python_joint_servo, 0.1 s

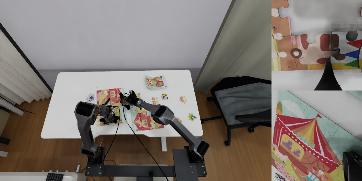R joints 50 156 -125 -3 32 108, 398 166 16, 33 38 -86, -74 -46 -48, 0. L joints -17 110 -34 7 16 -31, 229 238 22, 0 0 -100, 12 -99 0, 43. Camera -142 33 1144, 50 2 -87, -1 -100 -2
right.servo_j([0.871, 2.725, -2.185, -0.058, 0.555, 1.886])
right.gripper.move(0.000)
left.servo_j([-0.293, 1.923, -0.593, 0.130, 0.280, -0.536])
left.gripper.move(0.043)

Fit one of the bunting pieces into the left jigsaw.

right.servo_j([0.872, 2.729, -2.167, -0.055, 0.557, 1.885])
left.servo_j([-0.304, 1.944, -0.570, 0.150, 0.242, -0.570])
left.gripper.move(0.041)
